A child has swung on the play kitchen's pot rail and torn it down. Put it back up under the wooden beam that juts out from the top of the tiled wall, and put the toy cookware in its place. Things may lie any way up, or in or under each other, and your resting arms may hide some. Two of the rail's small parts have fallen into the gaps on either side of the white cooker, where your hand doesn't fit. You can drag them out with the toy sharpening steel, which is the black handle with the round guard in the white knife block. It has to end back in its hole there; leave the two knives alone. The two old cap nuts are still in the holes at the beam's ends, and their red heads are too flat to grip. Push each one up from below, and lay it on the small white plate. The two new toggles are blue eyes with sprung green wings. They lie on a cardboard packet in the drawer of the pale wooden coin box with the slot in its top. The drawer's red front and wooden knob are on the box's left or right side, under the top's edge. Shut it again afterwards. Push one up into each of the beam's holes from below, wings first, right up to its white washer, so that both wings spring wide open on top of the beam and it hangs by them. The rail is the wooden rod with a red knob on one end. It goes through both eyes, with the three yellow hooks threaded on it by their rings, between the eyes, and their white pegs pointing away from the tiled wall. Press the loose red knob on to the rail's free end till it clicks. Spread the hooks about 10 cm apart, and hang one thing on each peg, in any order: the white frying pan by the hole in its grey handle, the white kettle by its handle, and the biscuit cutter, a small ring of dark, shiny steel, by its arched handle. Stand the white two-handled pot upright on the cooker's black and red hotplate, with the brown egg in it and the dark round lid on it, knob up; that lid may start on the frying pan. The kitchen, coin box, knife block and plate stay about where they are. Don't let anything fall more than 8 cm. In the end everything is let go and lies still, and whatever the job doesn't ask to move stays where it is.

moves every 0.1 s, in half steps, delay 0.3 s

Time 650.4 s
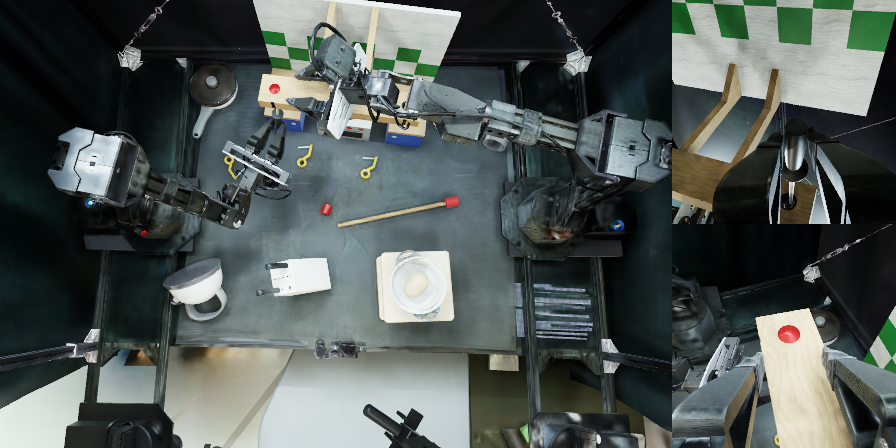C580 R476669340412537530531497595040 L468704343546483587412500547014

R496492495 L507478499
R496490495 L505486498
R496494495 L504490497
R496492495 L505490496
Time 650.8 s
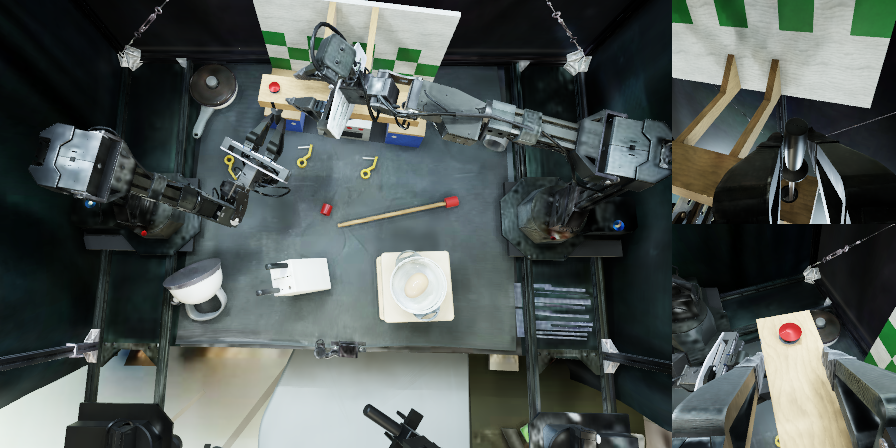C580 R476668340412537530531497595040 L468700343547483587412500547014

R496490498 L506490497
R496494495 L506490497
R495492497 L506490497
R496492498 L506490497
R496492498 L506490497
R496492498 L505490496
R496490498 L504494497
R496492498 L502496496
R496494498 L501496498
